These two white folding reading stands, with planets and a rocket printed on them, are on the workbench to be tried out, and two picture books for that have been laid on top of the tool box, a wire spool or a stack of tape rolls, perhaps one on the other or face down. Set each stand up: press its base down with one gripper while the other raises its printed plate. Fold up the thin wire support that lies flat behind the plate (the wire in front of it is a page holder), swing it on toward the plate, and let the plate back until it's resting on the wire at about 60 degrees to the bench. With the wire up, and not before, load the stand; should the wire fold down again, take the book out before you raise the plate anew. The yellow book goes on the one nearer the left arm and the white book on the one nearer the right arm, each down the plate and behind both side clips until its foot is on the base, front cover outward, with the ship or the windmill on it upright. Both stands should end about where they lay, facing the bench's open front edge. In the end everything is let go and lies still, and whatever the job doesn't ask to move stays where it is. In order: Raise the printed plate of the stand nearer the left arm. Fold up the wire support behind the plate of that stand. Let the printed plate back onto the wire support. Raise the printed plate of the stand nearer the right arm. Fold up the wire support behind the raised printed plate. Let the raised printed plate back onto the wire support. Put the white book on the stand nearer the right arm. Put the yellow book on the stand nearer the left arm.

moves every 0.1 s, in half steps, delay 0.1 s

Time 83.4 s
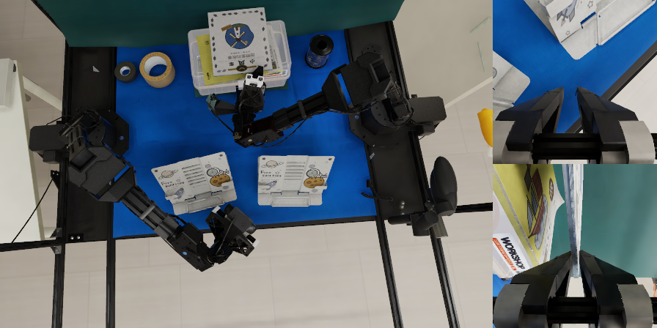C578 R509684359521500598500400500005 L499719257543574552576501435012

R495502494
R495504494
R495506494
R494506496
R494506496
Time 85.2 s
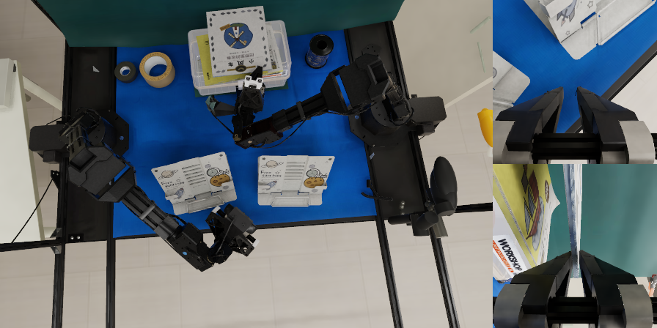C578 R508684359520499598499400499004 L499719257543574552576501435012

R472440494485484493496
R465408491479476492496
R465388487475470492496
R469386487475468490496
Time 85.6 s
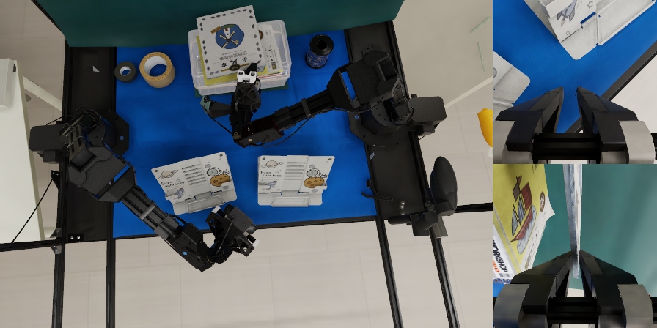C578 R503674357508509599488401509004 L499719257543574552576501435012

R477396486475468488496
R481402484477468486496
R487414483477466484496
R489420483479466484496
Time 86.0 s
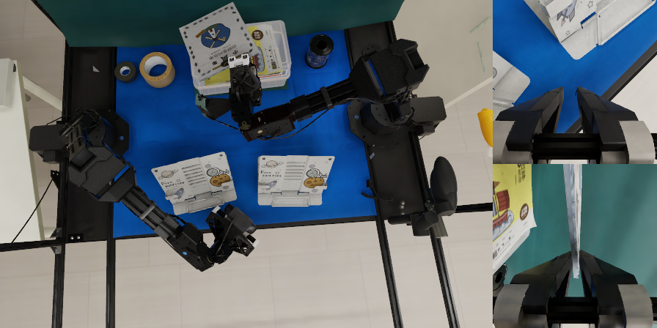C578 R499661354493521598475405518004 L499719258543574552576501435012

R492428481479464484496
R496432480481464484496
R498438478483462485496
R498442476485462485496
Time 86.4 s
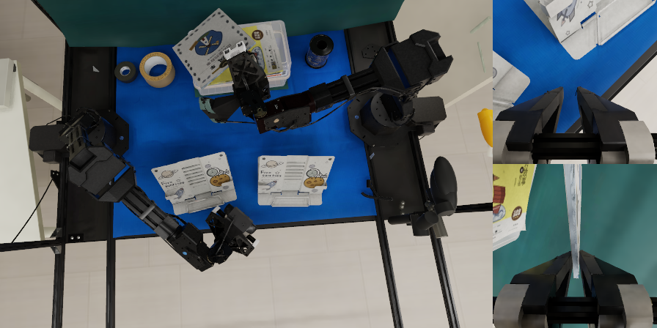C578 R497650350476535591455413521004 L499719258543574552576501435012

R500448472485460485496
R500452472487460485496
R502456470487460485496
R502458470489460485496
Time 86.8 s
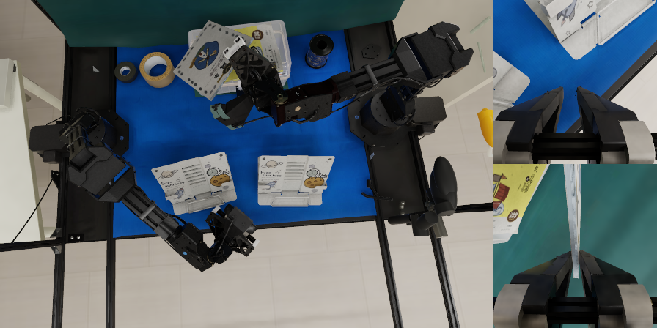C578 R497645346463544582441421516004 L499719258543574552576501435012

R505462466491458485496
R503464464491456487496
R505468460493456487496
R505476460493456485496
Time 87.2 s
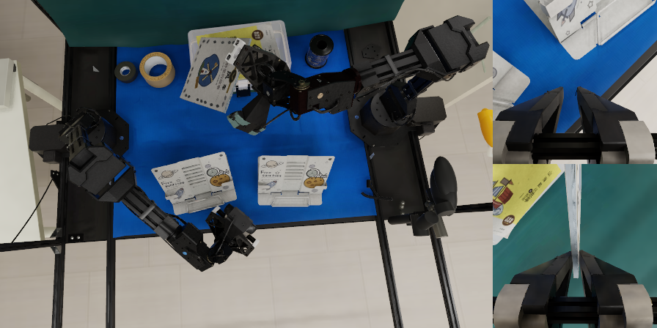C578 R497640340450552569429429502004 L499719258543574552576501435012

R508478456493456487496
R508482456495456488496
R510486455497456488496
R510492453497454486496
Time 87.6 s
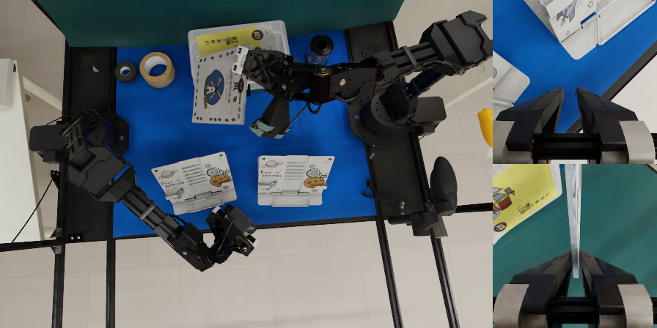C578 R499637333440559554424437485005 L499719258543574552576501435012

R512496451497454488496
R512496451497454488496
R512500449499454488496
R514502449499454488496
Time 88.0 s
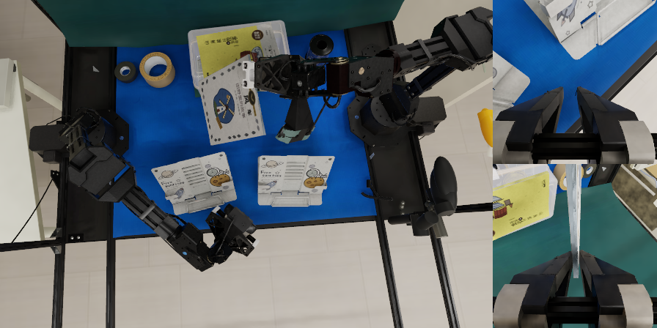C578 R501636325434566535425446462005 L499719258543574552576501435012

R516506447499454490496
R517506445499454490496
R517510445499454490496
R519512445499454490496
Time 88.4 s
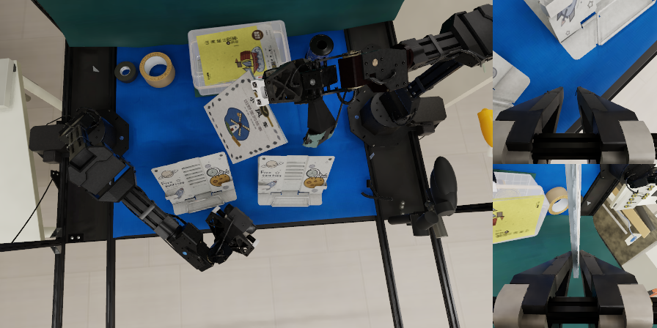C578 R505638317432571519434452442005 L499719258543574552576501435012

R520516448499454490496
R520520448499454490496
R523524446499454490496
R522526450501456488496
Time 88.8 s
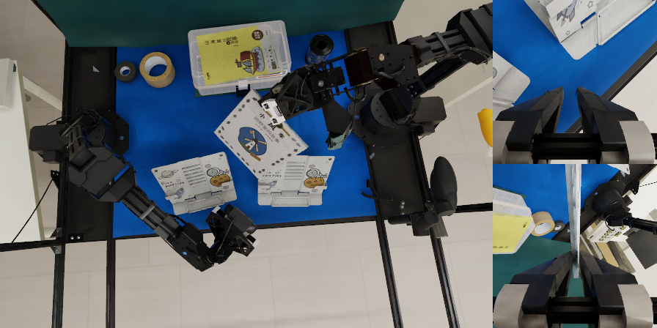C578 R509641309435576502449458424005 L499719257543574552576501435012

R524530452501456488496
R524534452499456488496
R526538454499456486496
R525540460499456486496
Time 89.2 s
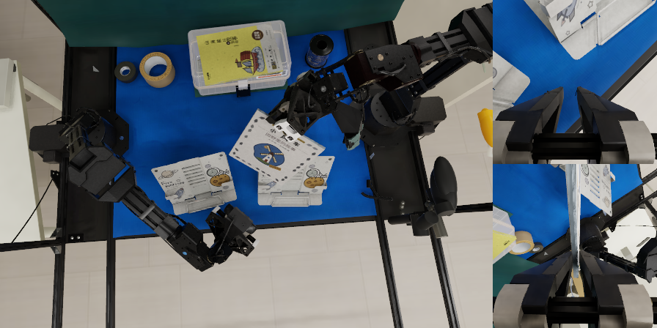C578 R513647301443581488469465412005 L499719257543574552576501435012

R525546466499458484496
R522544472499466484496
R516536479497476488496
R513534483497480488496
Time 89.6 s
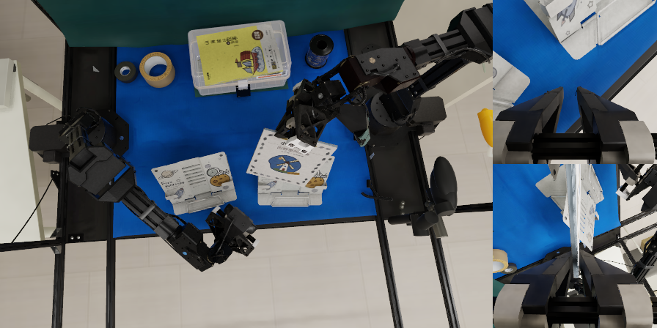C578 R518653296454586478487469406004 L499719257543574552576501435012

R511532489497482490496
R507530491497484490496
R505528490497488490496
R503528492497490492496
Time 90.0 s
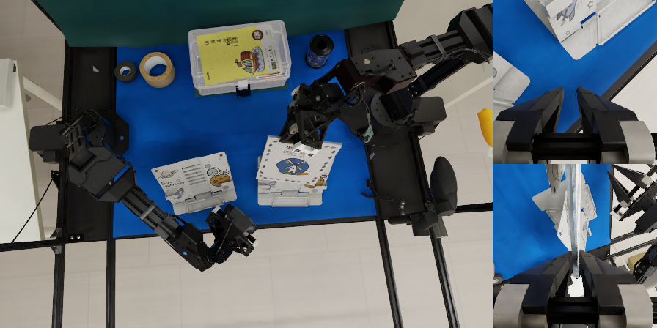C578 R521656295459588475494470405005 L499719257543574552576501435012

R501524490497492492496
R501524492497492492496
R501524492497492492496
R500522494497492494496
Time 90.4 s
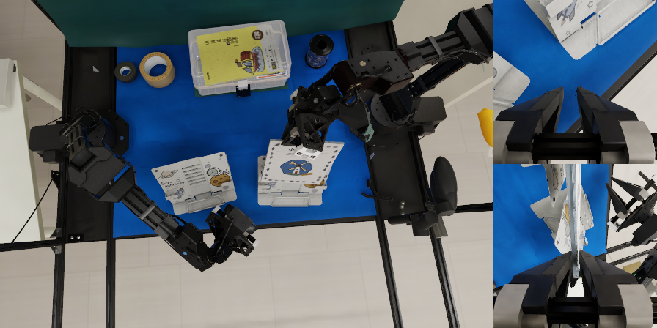C578 R522658294464589473499470405005 L499719257543574552576501435012

R498518496497496494496
R497518494497498494496
R494512498
R494512496
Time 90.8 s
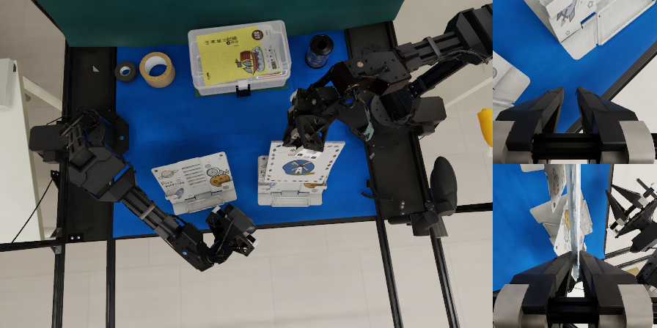C578 R523660294466590472500471404005 L499719257543574552576501435012

R494510496
R492510495
R494508498
R496506500
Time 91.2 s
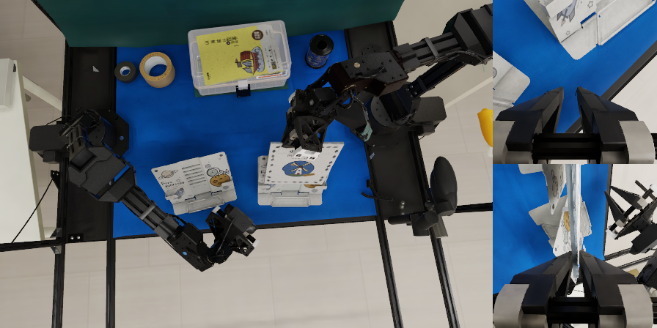C578 R522661294467590471500470405005 L499719257543574552576501435012

hold
hold
hold
hold
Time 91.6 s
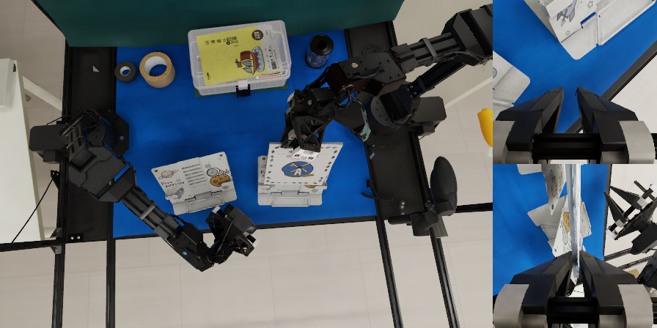C578 R522661294467590471500469405005 L499719258543574552576501435012

R503506508498500500496
R503508516496502500496
R504516530494504498496
R505518543492506497496
R505524539492504499496
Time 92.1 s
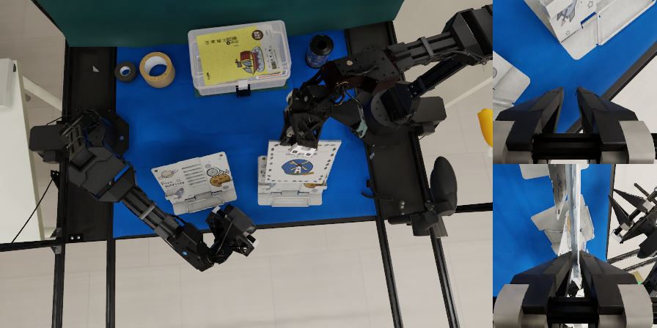C578 R522665298470590469498467406005 L499719258543574552576501435012

R506528531494502501496
R505526514
R504524504496500502496
R502524500
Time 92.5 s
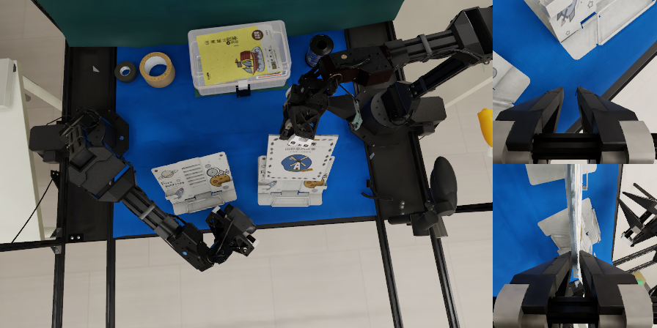C578 R522671301470589466498464407005 L499719258543574552576501435012

R500524498
R502526496498500502496
R500526494496500502496
R501528490
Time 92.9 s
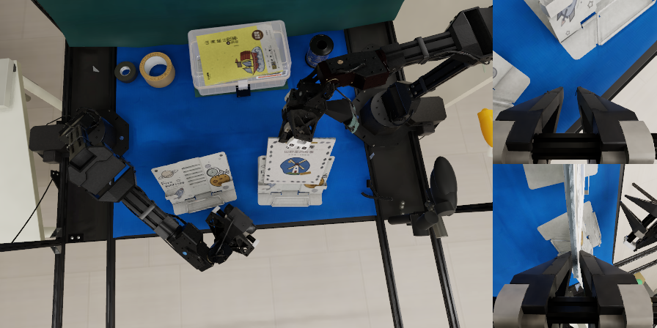C578 R522676301469588465497462407005 L499719258543574552576501435012

R501526488
R501528488496500500496
R503530486
R501534484
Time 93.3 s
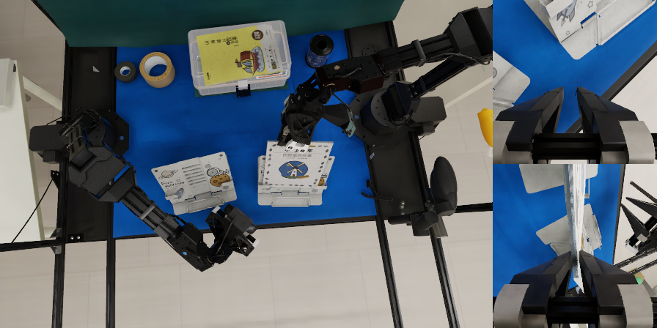C578 R522681300468587463496460408005 L499719258543574552576501435012

R501532482496498500496
R503526484
R503522486
R503522488
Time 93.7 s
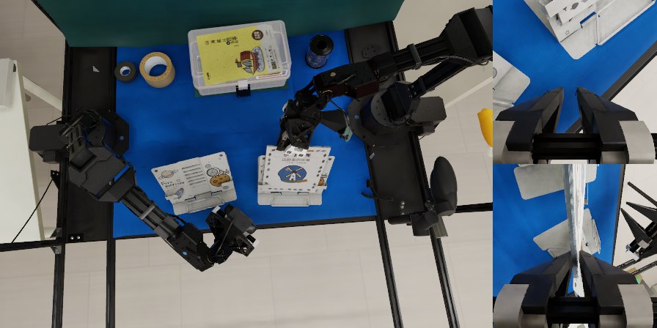C578 R522685298468587462497459409005 L499719258543574552576501435012

R505520488
R505516490
R503514490
R503516490498498498496
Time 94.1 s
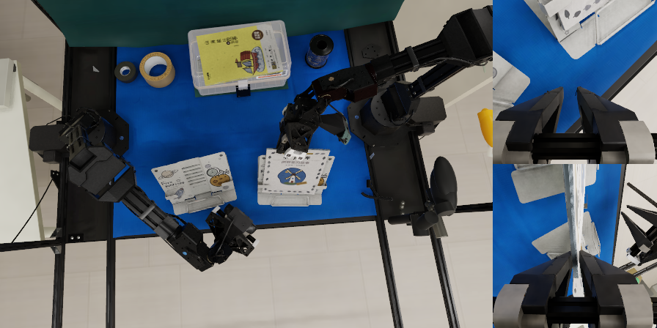C578 R522687297468586461497458409005 L499719258543574552576501435012

R503514490
R505510492
R502508494
R505506492
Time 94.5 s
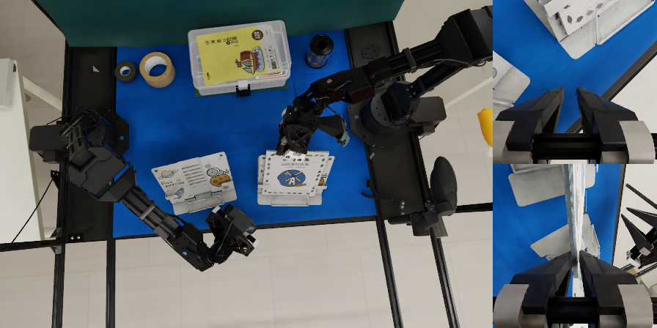C578 R522689296468586460497457410005 L499719257543574552576501435012

R504506494
R504504496
R504502494
R504502496
R504502494
R504502494
R504502496
